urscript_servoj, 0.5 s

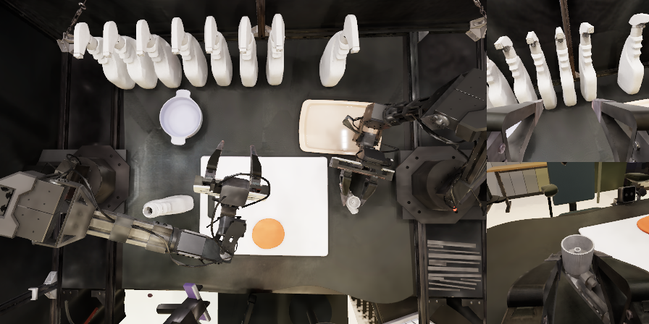R joints -44 30 53 61 89 -172, -50 -244 61, -97 23 -7, 23 97 -4, 30. L joints -19 21 5 71 95 -110, 74 43 217, 96 -10 -26, -14 -98 -13, 57. Camera 2 -16 856, 7 7 -100, 1 -100 -7
servoj([-0.7618, 0.5293, 0.9165, 1.0684, 1.5593, -2.9986]) # right
rq_move(124) # right
servoj([-0.3347, 0.3702, 0.0915, 1.2443, 1.6513, -1.9267]) # left
rq_move(5) # left

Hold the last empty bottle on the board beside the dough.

servoj([-0.7177, 0.5136, 0.8457, 1.1101, 1.6371, -2.7436]) # right
rq_move(255) # right
servoj([-0.5262, 0.2104, 0.2415, 1.1959, 1.6984, -1.9148]) # left
rq_move(0) # left
